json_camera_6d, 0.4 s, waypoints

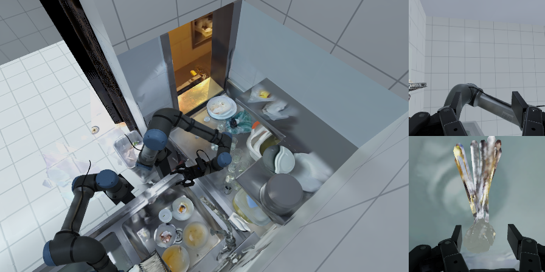R -610 1035 1523, 12 30 95, -64 -70 31, 56. L -166 232 1201, -84 19 -52, -45 -77 46, 62. Camera 1900, 1 -51 -86
{"right": {"position": [-0.610, 1.035, 1.523], "rotation": [-0.758, 0.643, -0.106, -0.640, -0.704, 0.307], "gripper": 0.056}, "left": {"position": [-0.166, 0.232, 1.201], "rotation": [0.311, -0.614, -0.726, -0.452, -0.767, 0.455], "gripper": 0.062}}

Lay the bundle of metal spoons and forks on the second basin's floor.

{"right": {"position": [-0.606, 1.013, 1.463], "rotation": [-0.758, 0.644, -0.107, -0.641, -0.703, 0.310], "gripper": 0.056}, "left": {"position": [-0.166, 0.232, 1.201], "rotation": [0.312, -0.614, -0.725, -0.452, -0.767, 0.455], "gripper": 0.062}}
